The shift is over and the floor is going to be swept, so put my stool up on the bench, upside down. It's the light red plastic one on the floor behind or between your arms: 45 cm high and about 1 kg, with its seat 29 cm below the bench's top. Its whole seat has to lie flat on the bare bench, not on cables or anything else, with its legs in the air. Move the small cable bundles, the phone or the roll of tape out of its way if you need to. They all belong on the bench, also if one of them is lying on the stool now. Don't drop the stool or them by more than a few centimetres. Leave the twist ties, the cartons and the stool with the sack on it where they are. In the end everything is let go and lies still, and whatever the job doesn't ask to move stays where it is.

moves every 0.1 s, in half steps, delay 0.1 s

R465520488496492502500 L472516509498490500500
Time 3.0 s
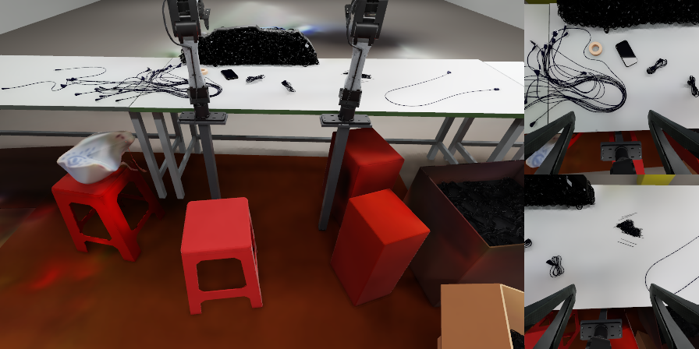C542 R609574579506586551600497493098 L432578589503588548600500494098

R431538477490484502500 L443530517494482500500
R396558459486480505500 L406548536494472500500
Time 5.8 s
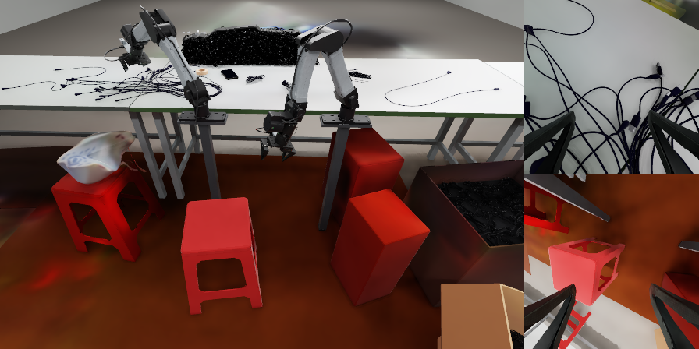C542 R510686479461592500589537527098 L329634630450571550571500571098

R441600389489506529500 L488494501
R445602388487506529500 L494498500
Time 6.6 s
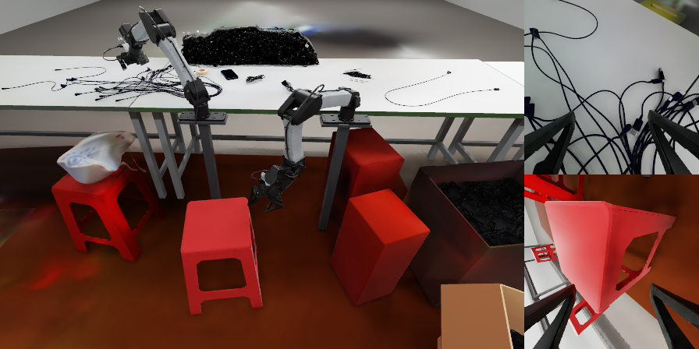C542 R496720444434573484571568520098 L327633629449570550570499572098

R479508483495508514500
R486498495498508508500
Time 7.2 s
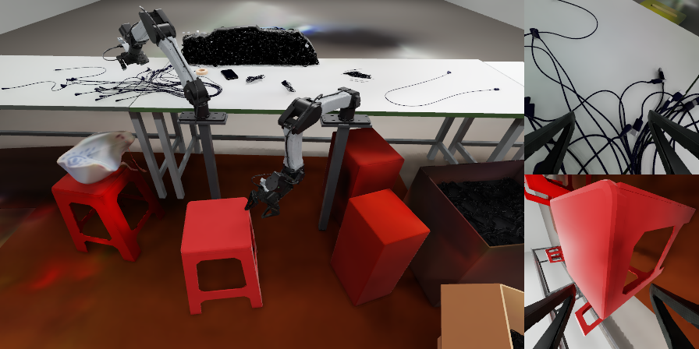C542 R493720442429569485567572516098 L327633629449570550570499572098

hold
hold
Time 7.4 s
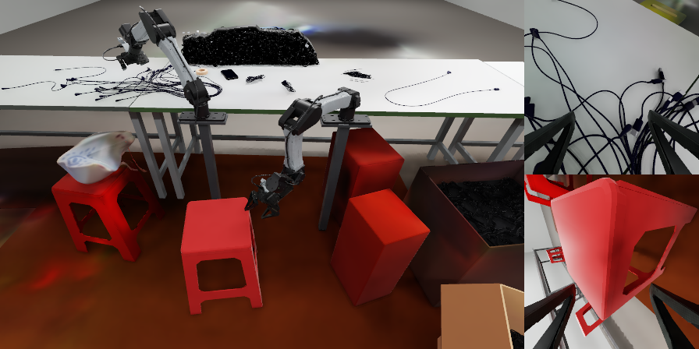C542 R493721442429569485567572516098 L327633629449570550570499572098

hold
hold
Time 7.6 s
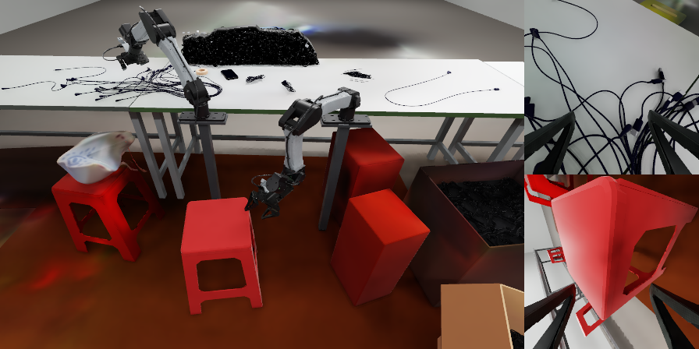C542 R493720442429568485567573515098 L327633629449570550570499572098

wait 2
R494520498500500504500
R488538495498500508500
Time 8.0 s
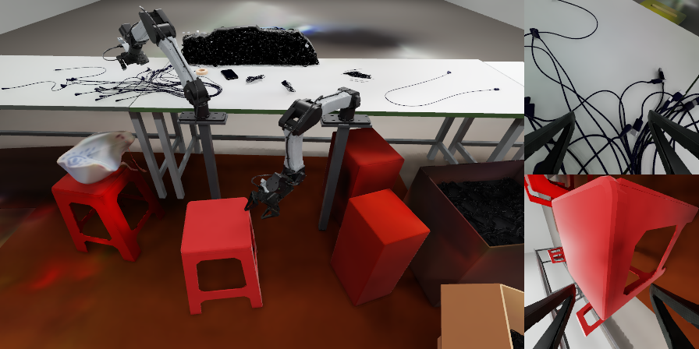C542 R492721441428567484566574515098 L327633629449570550570499572098

R476548493497500516500
R470548493497500522500
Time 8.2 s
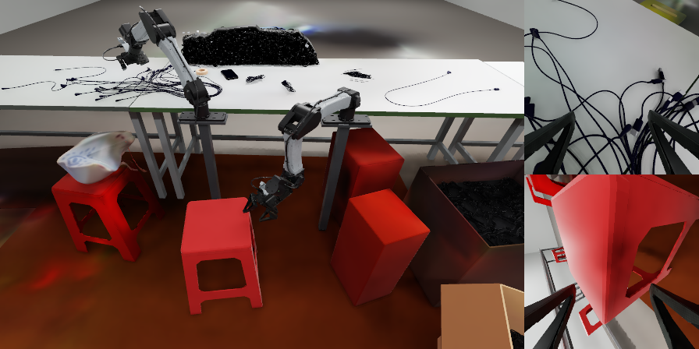C542 R490725440425564483563577512098 L327633629449570550570499572098

R460536494499500526500
R454526496499502528500
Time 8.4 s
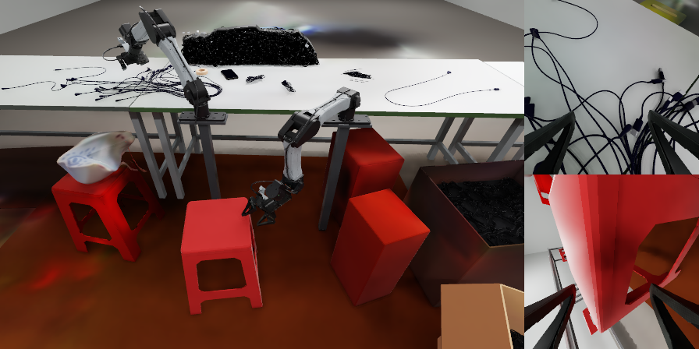C542 R488729439420557482557582510098 L327633629449570550570499572098

R450512496501502528500
R450506500501502528500
